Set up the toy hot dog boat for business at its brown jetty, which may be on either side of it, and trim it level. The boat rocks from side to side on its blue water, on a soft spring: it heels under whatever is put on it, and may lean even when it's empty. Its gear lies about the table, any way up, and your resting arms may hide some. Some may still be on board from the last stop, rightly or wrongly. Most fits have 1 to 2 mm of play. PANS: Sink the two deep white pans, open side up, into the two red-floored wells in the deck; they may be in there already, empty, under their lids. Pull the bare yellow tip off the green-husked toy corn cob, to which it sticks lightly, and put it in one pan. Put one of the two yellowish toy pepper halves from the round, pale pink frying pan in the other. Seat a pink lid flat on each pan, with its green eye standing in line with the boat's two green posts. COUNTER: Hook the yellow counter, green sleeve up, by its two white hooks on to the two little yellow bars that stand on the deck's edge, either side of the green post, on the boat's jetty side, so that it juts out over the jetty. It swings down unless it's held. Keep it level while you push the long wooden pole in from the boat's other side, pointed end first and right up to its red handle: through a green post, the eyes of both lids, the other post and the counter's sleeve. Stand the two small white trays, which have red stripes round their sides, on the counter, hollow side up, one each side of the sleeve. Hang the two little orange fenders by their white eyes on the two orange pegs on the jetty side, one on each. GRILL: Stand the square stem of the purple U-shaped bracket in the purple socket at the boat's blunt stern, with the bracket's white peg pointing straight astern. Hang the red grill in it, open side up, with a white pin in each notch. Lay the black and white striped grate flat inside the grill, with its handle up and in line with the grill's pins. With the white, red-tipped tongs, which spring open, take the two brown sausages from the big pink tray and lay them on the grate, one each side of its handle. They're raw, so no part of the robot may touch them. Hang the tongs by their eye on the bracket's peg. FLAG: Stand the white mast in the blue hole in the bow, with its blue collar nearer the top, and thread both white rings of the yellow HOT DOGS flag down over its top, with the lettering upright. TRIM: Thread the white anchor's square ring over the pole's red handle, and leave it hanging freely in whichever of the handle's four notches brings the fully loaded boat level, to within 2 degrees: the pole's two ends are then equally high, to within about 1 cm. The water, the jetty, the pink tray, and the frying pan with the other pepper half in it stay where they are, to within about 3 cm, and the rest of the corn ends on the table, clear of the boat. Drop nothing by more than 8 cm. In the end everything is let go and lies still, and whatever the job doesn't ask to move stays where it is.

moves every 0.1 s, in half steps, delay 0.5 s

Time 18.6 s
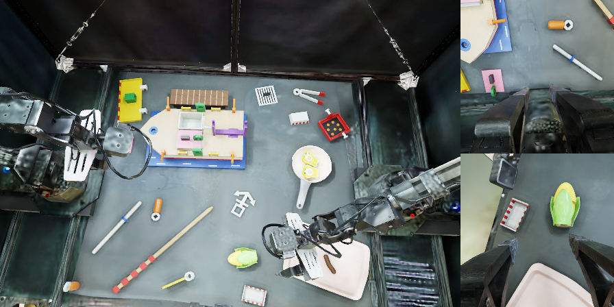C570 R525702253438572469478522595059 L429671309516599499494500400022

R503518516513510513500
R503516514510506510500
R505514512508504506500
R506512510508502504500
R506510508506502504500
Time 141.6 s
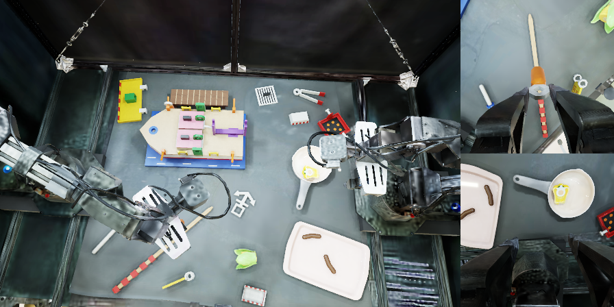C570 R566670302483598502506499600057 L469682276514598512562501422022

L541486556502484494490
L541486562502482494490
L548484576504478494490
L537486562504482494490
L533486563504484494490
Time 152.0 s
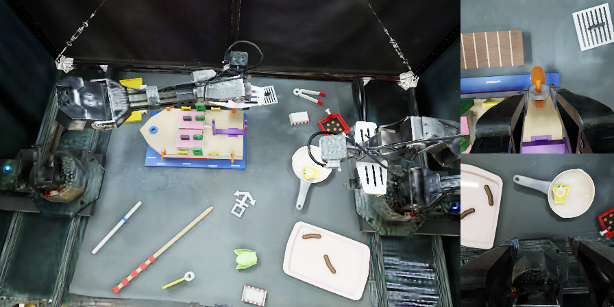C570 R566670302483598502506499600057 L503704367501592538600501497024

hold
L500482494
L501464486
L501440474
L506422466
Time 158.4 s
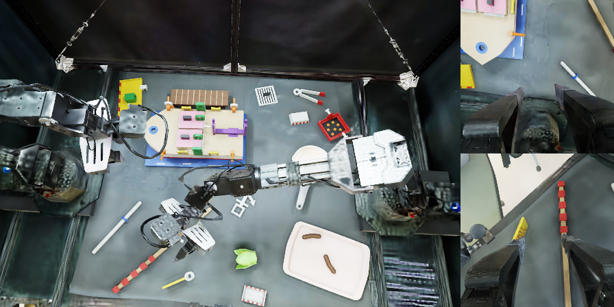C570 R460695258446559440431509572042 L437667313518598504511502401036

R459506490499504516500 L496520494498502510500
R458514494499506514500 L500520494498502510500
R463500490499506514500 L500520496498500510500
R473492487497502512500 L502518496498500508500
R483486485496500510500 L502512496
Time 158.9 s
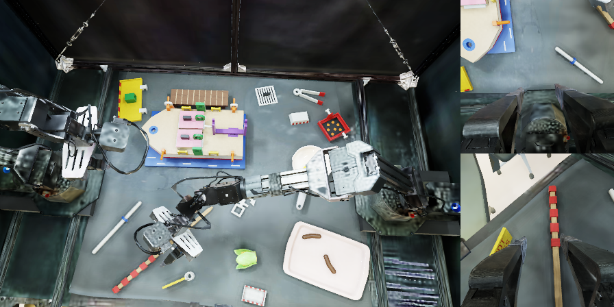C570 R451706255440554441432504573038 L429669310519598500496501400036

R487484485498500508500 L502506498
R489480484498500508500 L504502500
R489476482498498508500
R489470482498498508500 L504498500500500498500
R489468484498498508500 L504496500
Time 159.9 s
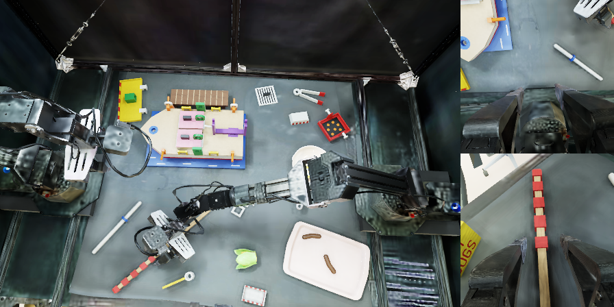C570 R444721256435552445436500576038 L429671309515599499495500400036

R491454484498498508500 L504496500
R491456486498498508500 L504496500
R491454486498498508500
R493456484498498508500
R495458486498498508500
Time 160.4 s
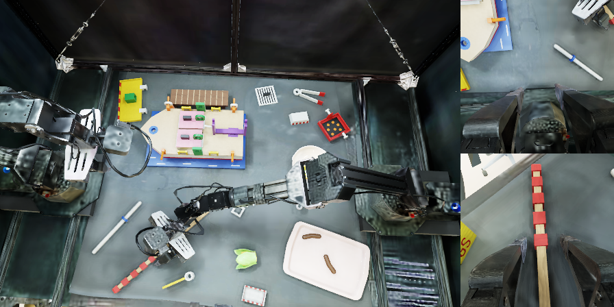C570 R444724256434552445436500577038 L429671309515599499495500400036

R494462492498500506500
R494466496
R496478502
R498486502
R500496502
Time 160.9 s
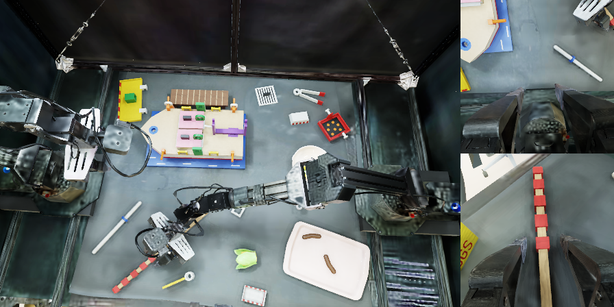C570 R444723255434551445435499576038 L429670309516599499495500400036

hold
hold
hold
R492504492
R481508485
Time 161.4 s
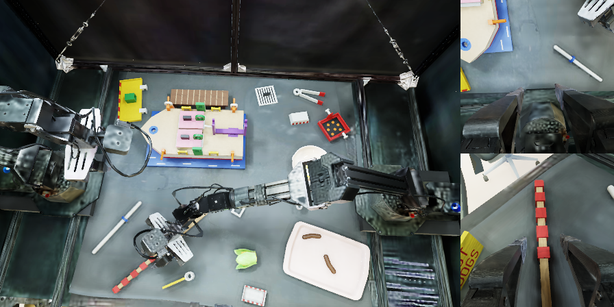C570 R443719254433549444435498576038 L429670309516599499495500400036

R477520475
R479540471
R489546476
R491544482
R491542486
R491542488
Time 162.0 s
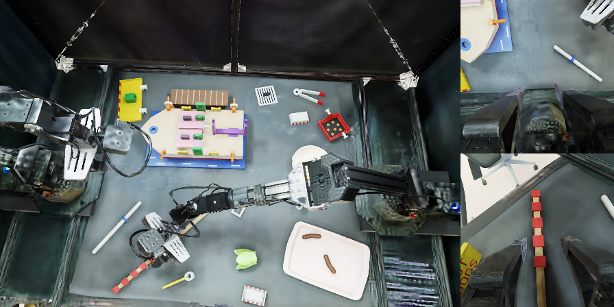C570 R440715253431547445436497577038 L429670309516599499495500400036

R493538488
R495540486
R495538488
R497540488
R498538490502498496500
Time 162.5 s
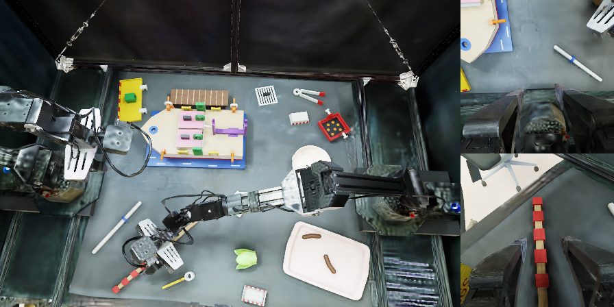C570 R436718249432547444436497576038 L429670309516599499495500400036

R502536492
R504536494
R504532494
R506532494
R506534494
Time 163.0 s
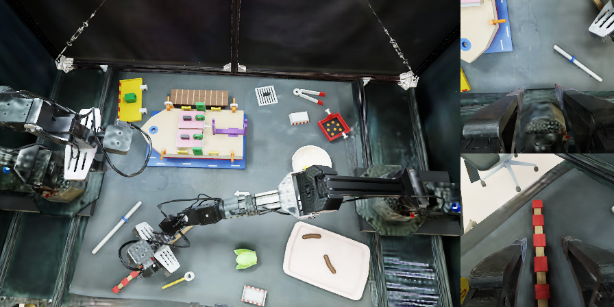C570 R434719248432547444436496576038 L429670309516599499495500400036

R506534494
R504524496
R502512498
R502506500
hold
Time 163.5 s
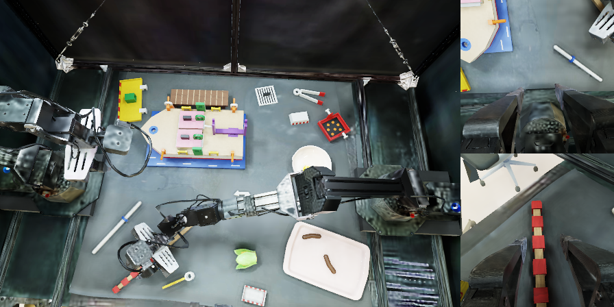C570 R434720247432548444435496576038 L429670309516599499495500400036

hold
hold
R500502500500500500468
R500502500500500500468
R502504500500500500482
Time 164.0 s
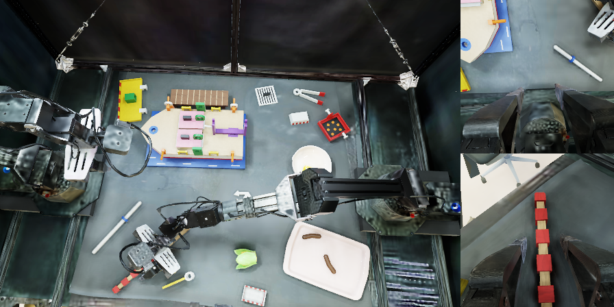C570 R434723247433549444435497576038 L429670309516599499495500400036

R500500500500500500492
R500500500500500500492
R502500500500500500492
hold
hold
hold
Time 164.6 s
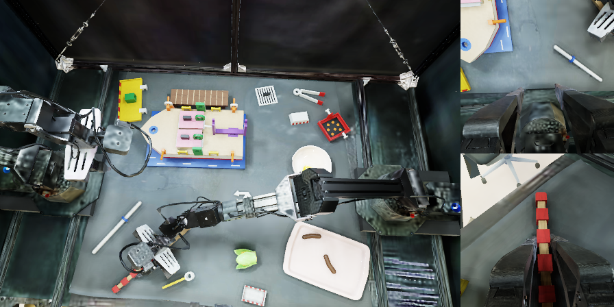C570 R434723247433548444435497576014 L429670309516599499495500400036

hold
R504478500
R504454502
R512442507502490500490
R519430513504482502490
R531432517504474502490
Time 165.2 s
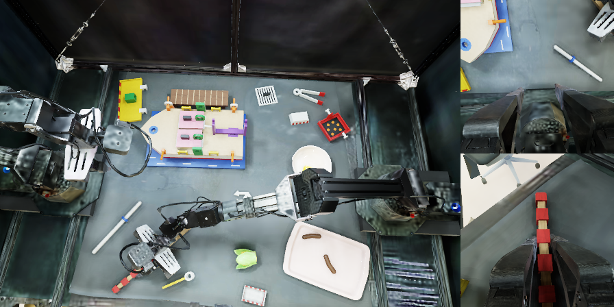C570 R434723247433548444435497576014 L429670309516599499495500400036

R541442522506468502490
R549446522504464502490
R555450519504462502490
R561448519502460502490
R563446521502460502490
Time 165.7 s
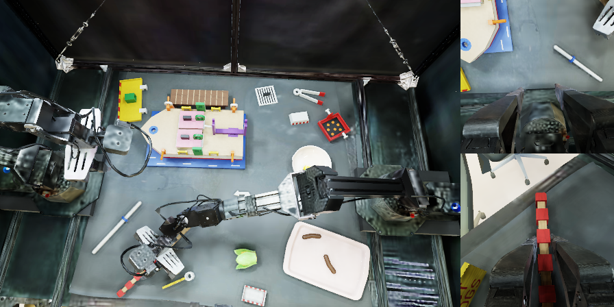C570 R439719245439551439429498570014 L429670309516599499495500400036

R567446523500460502490
R569446525498460504490
R565450523498462502490
R557452519498468502490
R547458514498474502490
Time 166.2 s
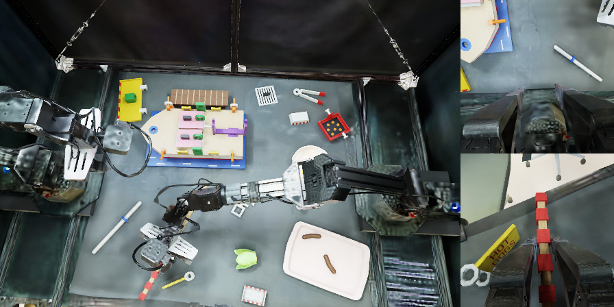C570 R452714246461554426411498546014 L429670309516599499495500400036

R529464511498484504490
R519468517498490504490
R515470525498492504490
R511472530498492504490
R509474530498494502490
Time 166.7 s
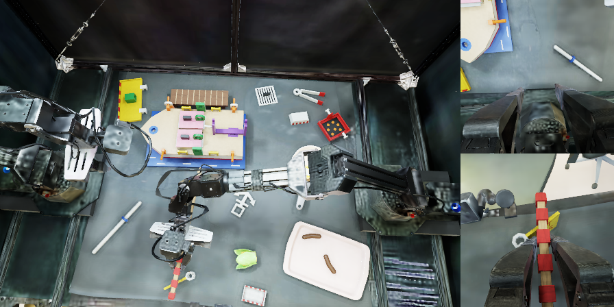C570 R467708248485554417402500517014 L429670309516599499495500400036

R507472526
R505472522498496504490
R505474522498496506490
R505474522498496504490
R505476520
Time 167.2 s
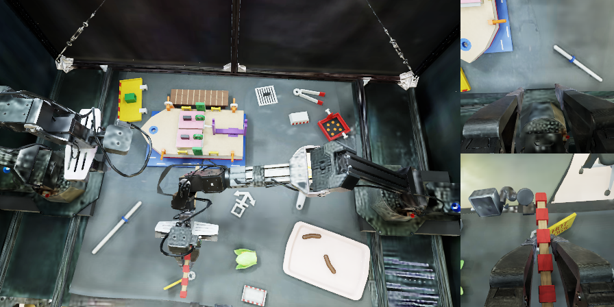C570 R472706250493553415400500508014 L429670309516599499495500400036

R501476516
R497476516
R497478512
R497478512
R497478512
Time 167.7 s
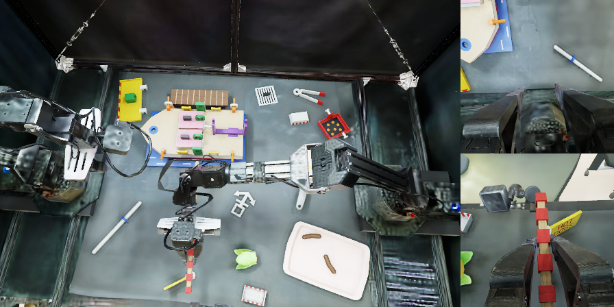C570 R474705252497552415400500504014 L429670309516599499495500400036

R497478512
R496484510
R498494508
R500496502
hold
hold
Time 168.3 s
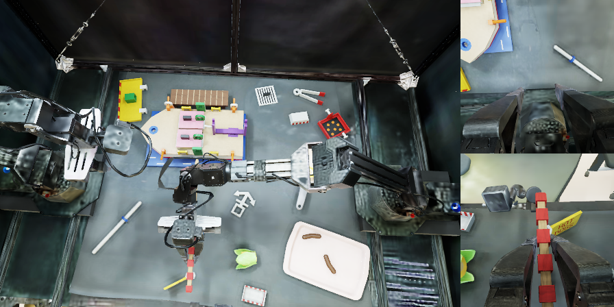C570 R475703253497552414400500504014 L429670309516599499495500400036

hold
hold
hold
R496502500
R494502500
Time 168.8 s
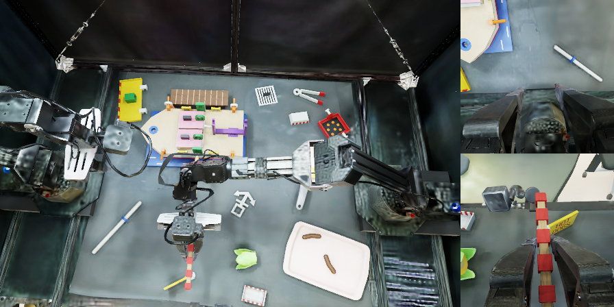C570 R474702255496552414400499504014 L429670309516599499495500400036

R494502504
R494504508
R497508512
R495508516
R495508518
R497510516
R497512514
R497512512
R497512514
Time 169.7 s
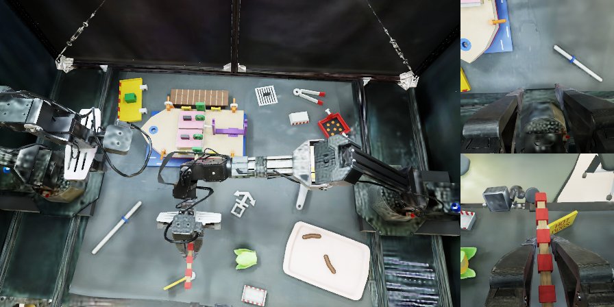C570 R474701256496551414400499504014 L429670309516599499495500400036

R499514512
R497512516
R497516518
R495516518
R497516518
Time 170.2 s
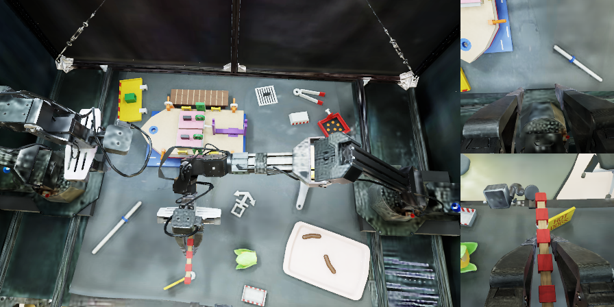C570 R474701258496551414400499504014 L429670309516599499495500400036

R497516520
R497518514
R497516514
R497518516
R497518514
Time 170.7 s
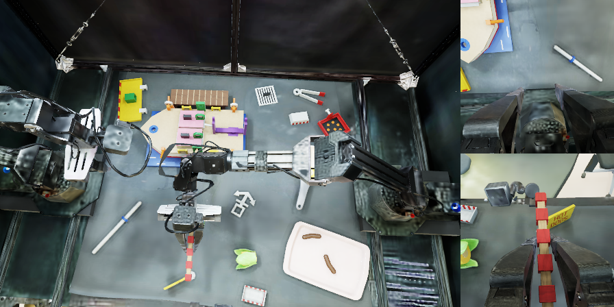C570 R474700260496551414400498504014 L429670309516599499495500400036

R497520518
R497522518
R497522518
R497522520
R497522518
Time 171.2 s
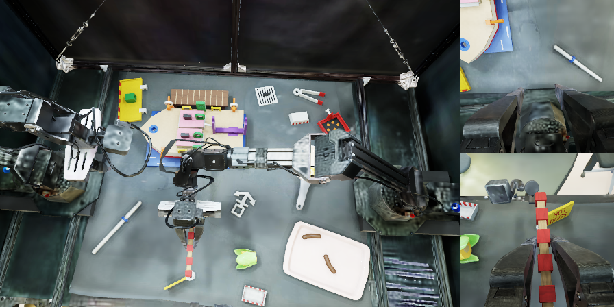C570 R474700262495551414400498504014 L429670309516599499495500400036

R499522518
R499520518
R497522518
R497520518
R499520518
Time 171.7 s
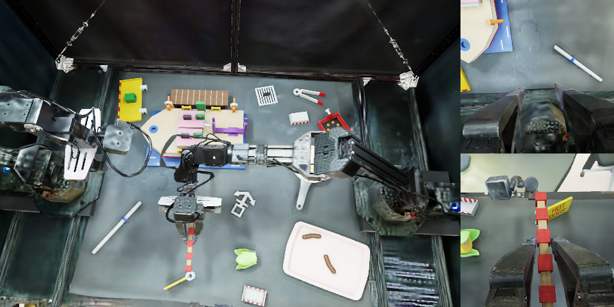C570 R474700265495551414400498504014 L429670309516599499495500400036

R499522518
R497522518
R499522518
R499520518
R499520520
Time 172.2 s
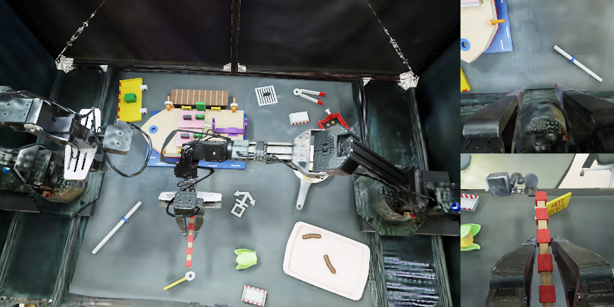C570 R474700268495551414400498504014 L429670309516599499495500400036

R497522516
R497522516
R499520516
R499520516
R499522518
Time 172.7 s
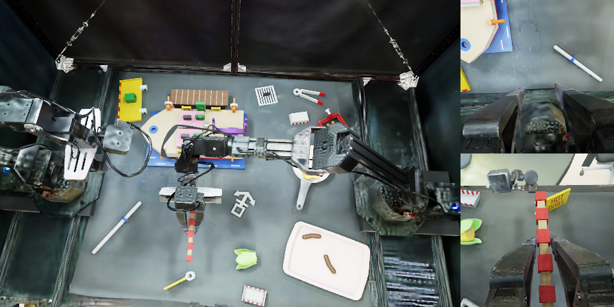C570 R475700271495551414400498504014 L429670309516599499495500400036

R499522518
R499522520
R499522516
R499520514
R499522514
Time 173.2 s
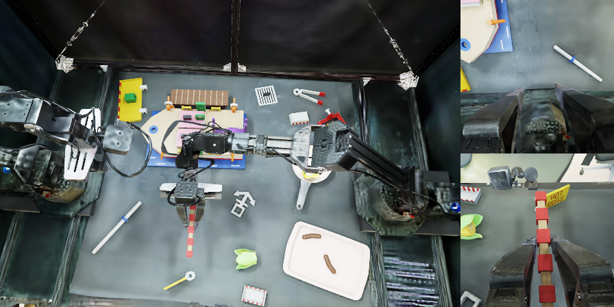C570 R475700274495551414400498504014 L429670309516599499495500400036

R499522518
R499520520
R497522520
R497520518
R499520514
